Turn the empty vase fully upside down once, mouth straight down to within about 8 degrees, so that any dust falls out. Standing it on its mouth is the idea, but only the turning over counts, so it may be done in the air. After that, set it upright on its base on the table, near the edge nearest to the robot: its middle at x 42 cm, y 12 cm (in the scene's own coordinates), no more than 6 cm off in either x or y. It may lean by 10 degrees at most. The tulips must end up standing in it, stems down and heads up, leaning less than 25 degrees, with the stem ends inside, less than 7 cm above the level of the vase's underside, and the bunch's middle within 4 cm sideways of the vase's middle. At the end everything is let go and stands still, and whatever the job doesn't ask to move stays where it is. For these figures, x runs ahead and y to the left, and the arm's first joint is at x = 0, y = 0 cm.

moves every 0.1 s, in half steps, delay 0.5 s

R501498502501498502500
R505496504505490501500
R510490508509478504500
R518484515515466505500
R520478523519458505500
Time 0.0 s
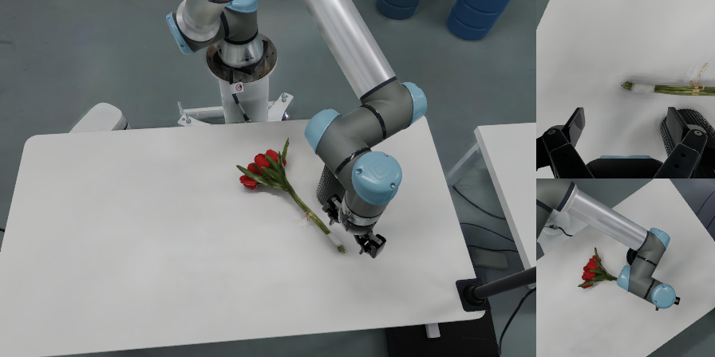C564 R549711318503600497566495425088

R523472528525452504500
R521466536530446503500
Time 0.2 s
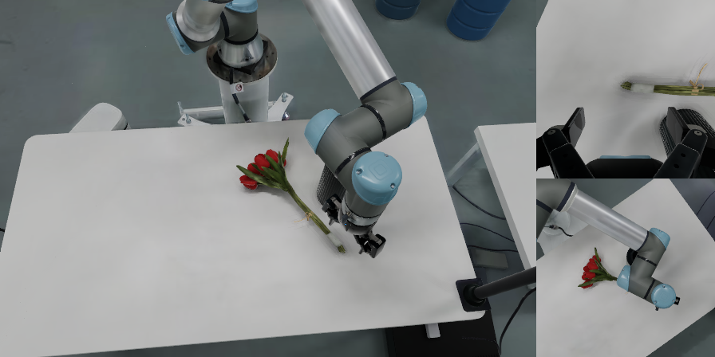C564 R549711318503600497566496425088

R520458542532440502500
R518452547534438499500
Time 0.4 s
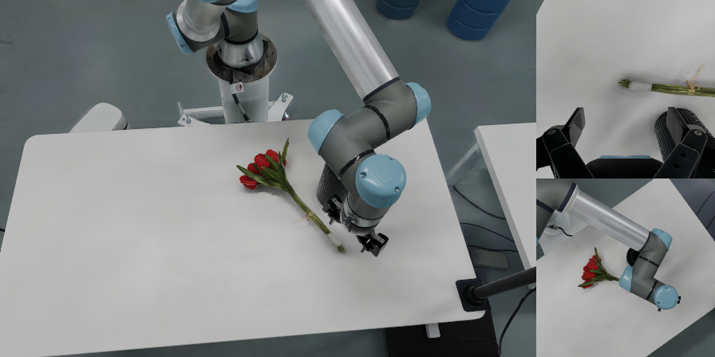C564 R550710319502600501572500431088

R516446551535438496500
R514442555538440494500
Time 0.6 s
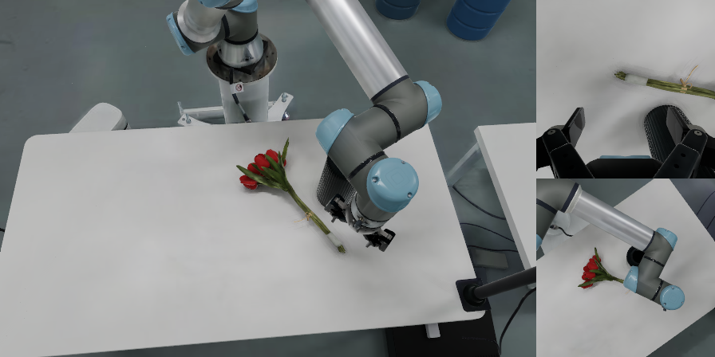C564 R552708321499600508581505441088

R508440558537444492500
R507440556536448490500
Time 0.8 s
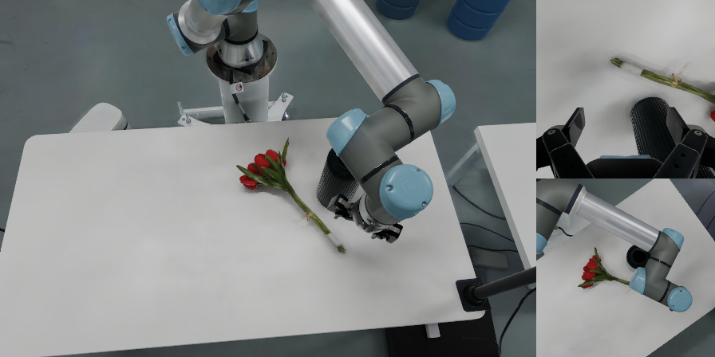C564 R553705324496598517590511457088

R504442554533454490500
R503446549531460489500
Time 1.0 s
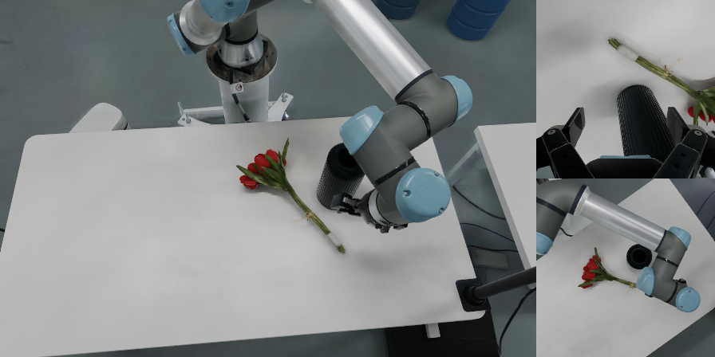C564 R555700329492596527596515477088

R501454541526468489500
R502464531521476492500
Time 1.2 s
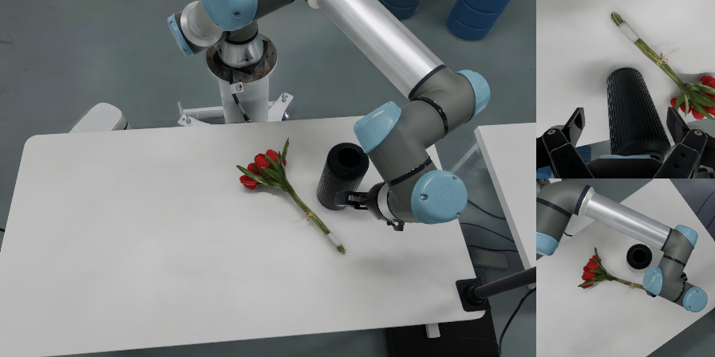C564 R555695334488592536599514497088

R501478518513486495500
R502490508505494497500
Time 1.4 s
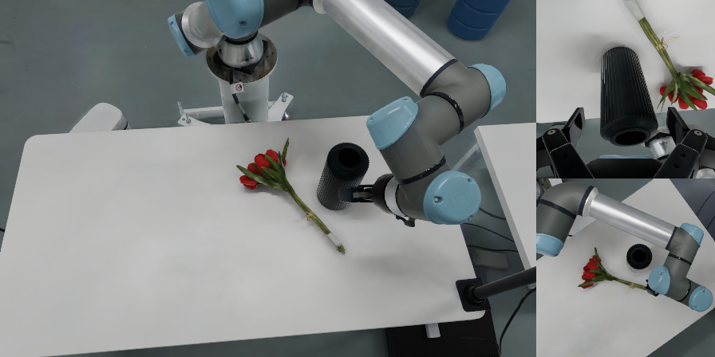C564 R556689339484588544598511515088

hold
hold
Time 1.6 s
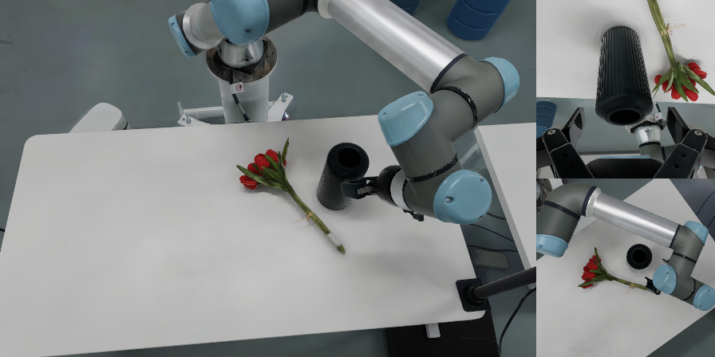C564 R556685343481584551596505527088

hold
hold
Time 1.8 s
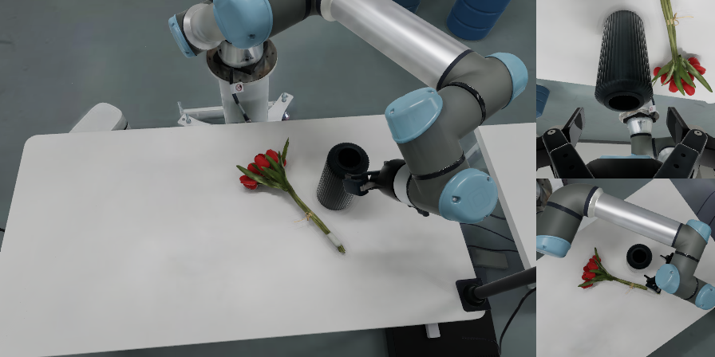C564 R556681346479581554594501534088

hold
hold
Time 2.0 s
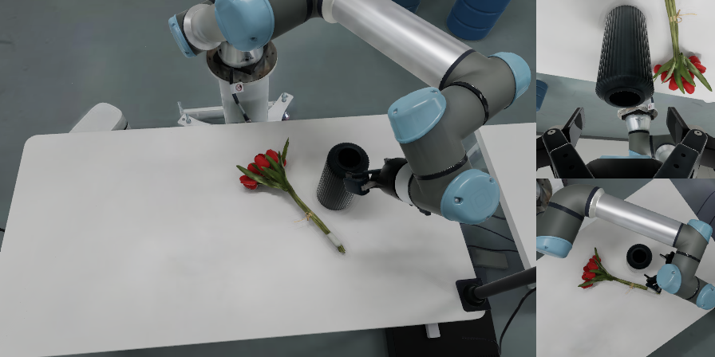C564 R556681346479581555593500536088

hold
hold
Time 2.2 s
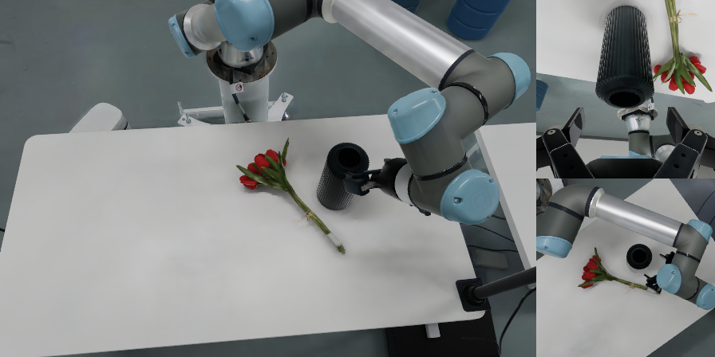C564 R556681346479581555593500536088

R499502503496502500460
R499504505493504500460
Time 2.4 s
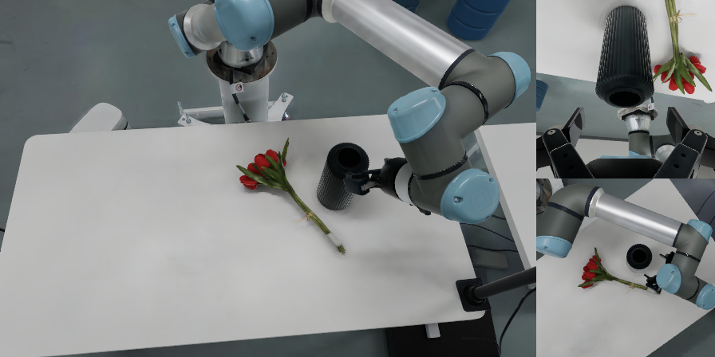C564 R556681346479581555593500536088

R495506512485508497460
R493508516479512496460
R491510519475514496460
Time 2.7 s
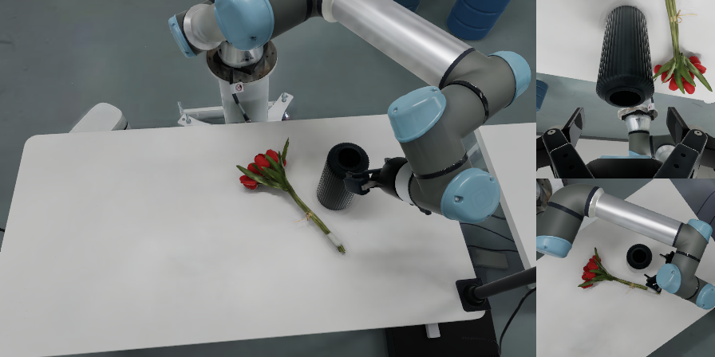C564 R556681346479581555593500536088

R491512519475514496460
R492512521474514495465
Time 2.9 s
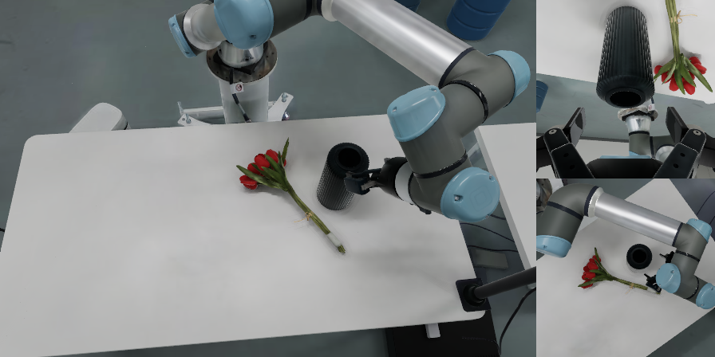C564 R556681347480582554594500535078

R492512521474516495481
R491512519472516496494
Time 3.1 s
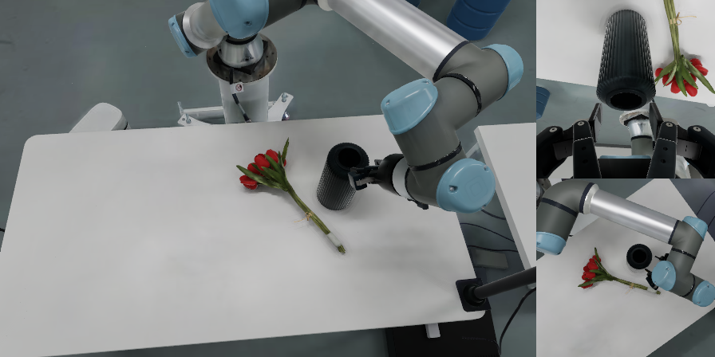C564 R555682348482584551594501533050

R492512518472516496500
R491510519472514496500
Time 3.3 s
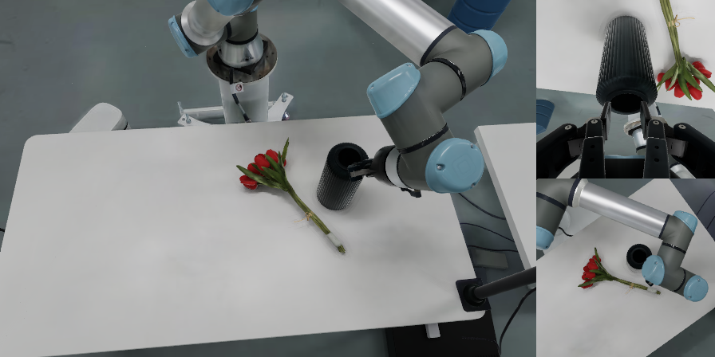C564 R555683350485588544596502528027

R492510521474514495500
R491510519474514495500
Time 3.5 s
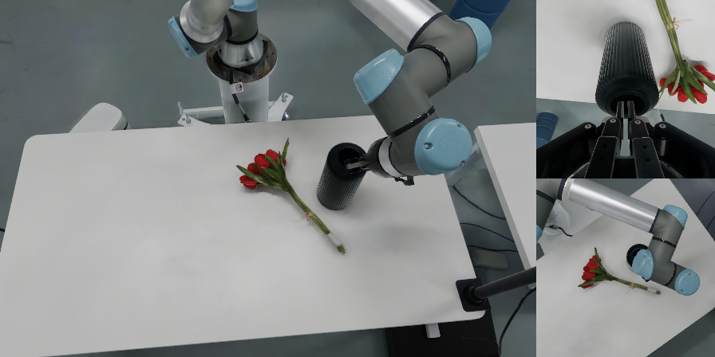C564 R554684352489592537597502524003

R491512519474516495500
R491512517475514496500
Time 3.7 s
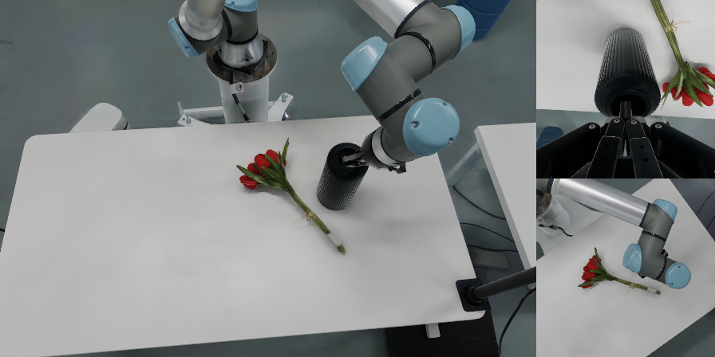C564 R553685353492595530598503519000

R493514516477512497500
R496518509485508497500
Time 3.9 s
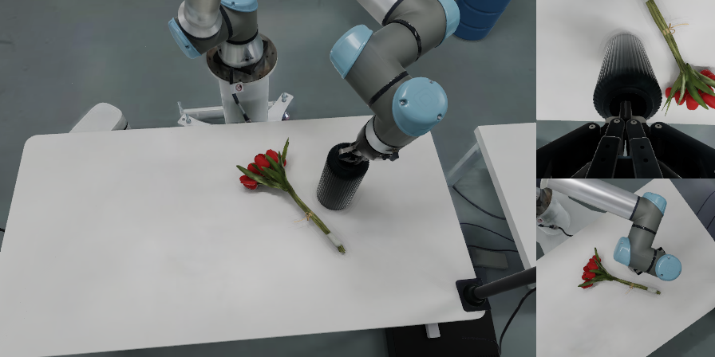C564 R552686355494598521599503514000

R499520505492506498500
R498522501
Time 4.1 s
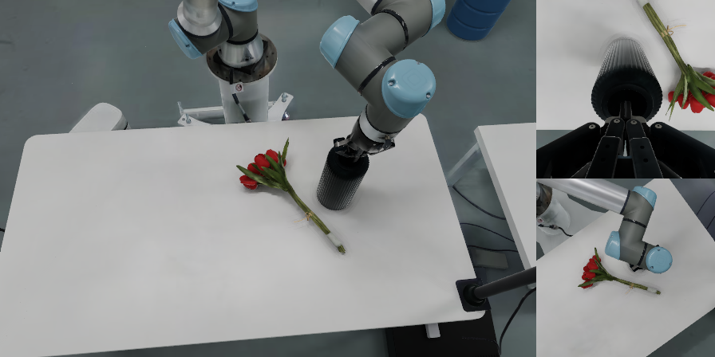C564 R552687357497599513600502509000

R498522501
R499524498
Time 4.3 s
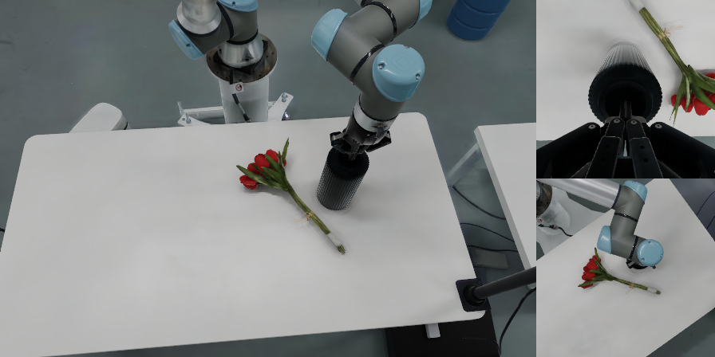C564 R551688359499600505600501505000

R499526498
R499526498
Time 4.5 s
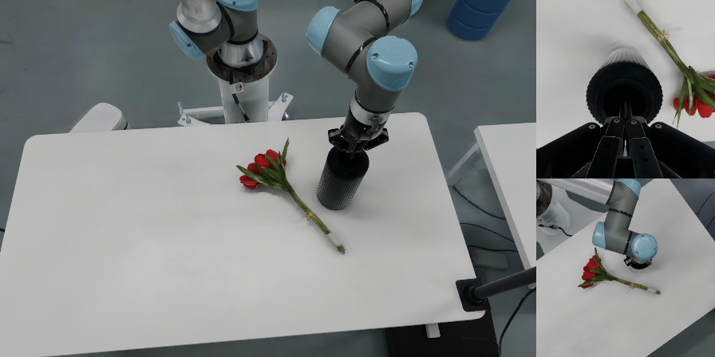C564 R551690360500600501600500502000

R497526499
R499520498
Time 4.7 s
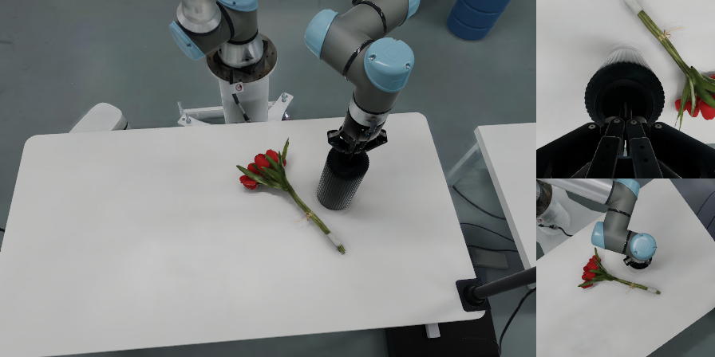C564 R551691360500600500600500502000

R499516498
R499508498501500502540
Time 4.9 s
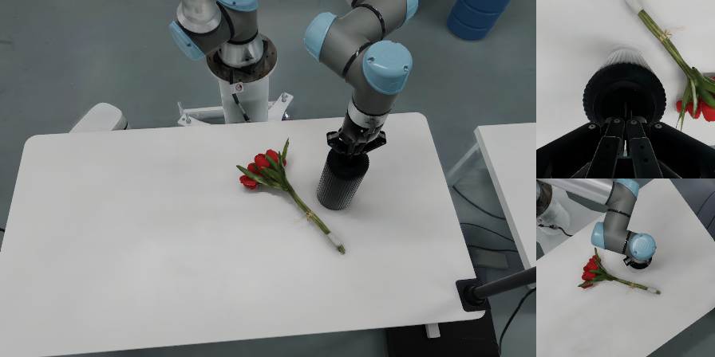C564 R551693360500600500600500502000

R497506499501500502540
R497502499501500502538
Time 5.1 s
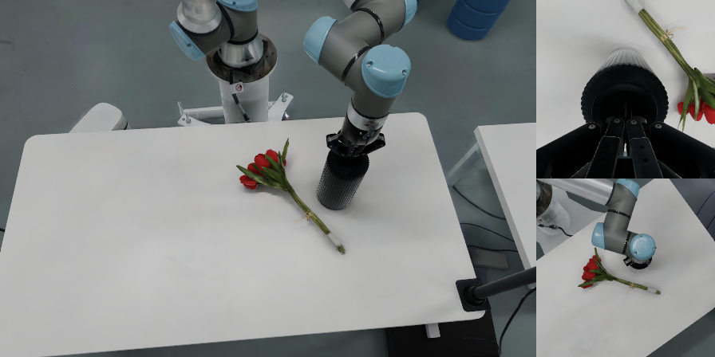C564 R551695360500600500600500502000

R499500498500500500525
R499500498500500500522
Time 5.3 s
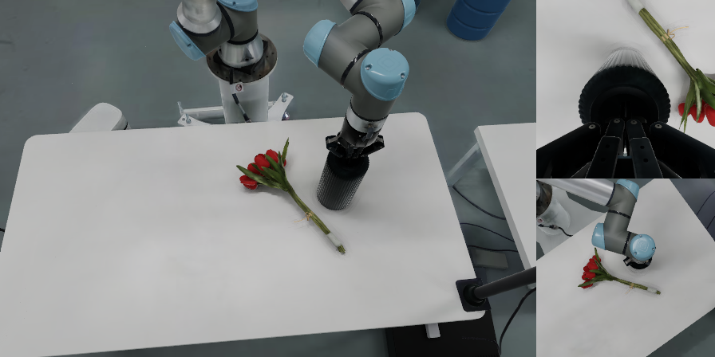C564 R551697360500600500600500502000

R501500497500500500522
R499480498500500500522
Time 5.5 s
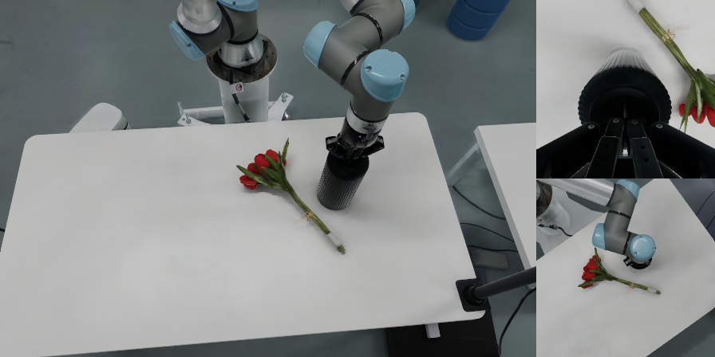C564 R551697360500600500600500502008

R500460500500500500521
R500422500500500500521
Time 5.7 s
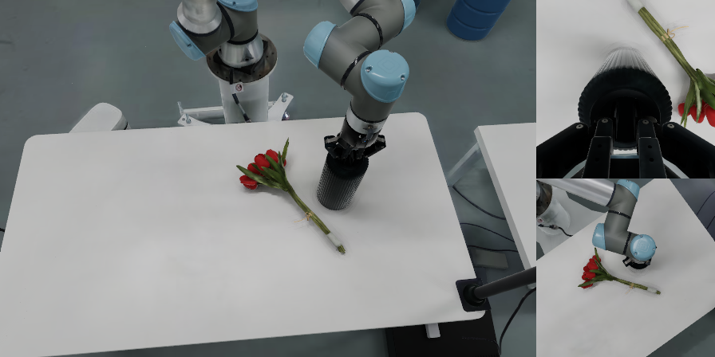C564 R551697360500600500600500502019

R500398500500500500521
R500382500499500498521
R500382500499500498521
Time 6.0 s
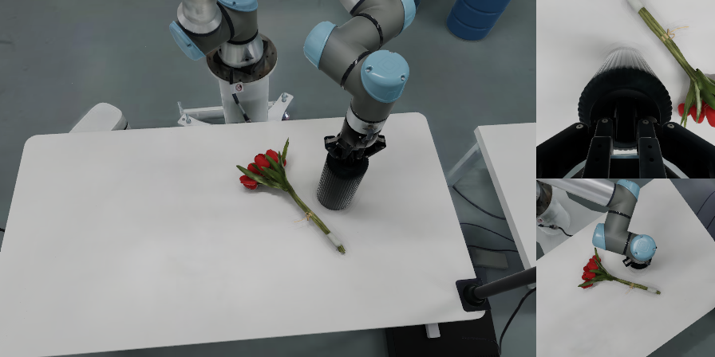C564 R551697360500600500600500502019

R500404500499500498521
R500426500500500500521
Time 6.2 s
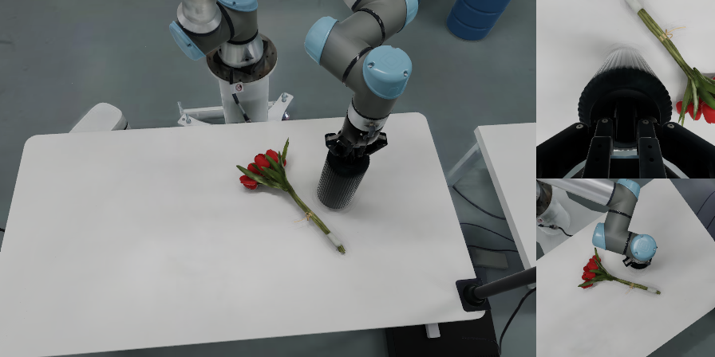C564 R550693360499600500600500502019

R499464503500500500521
R501482502500500500521
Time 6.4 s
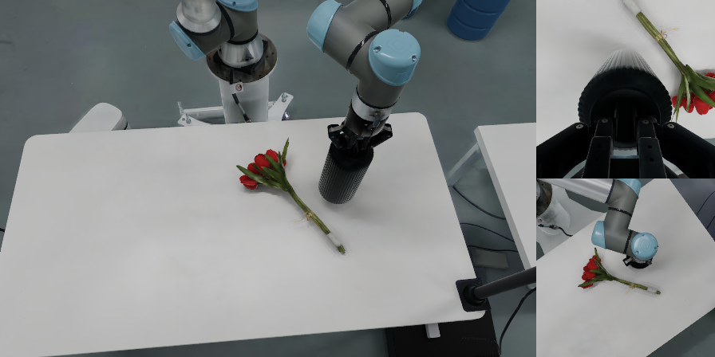C564 R550684360499600501600501502019

R501498502500500500521
R501500502500500500521
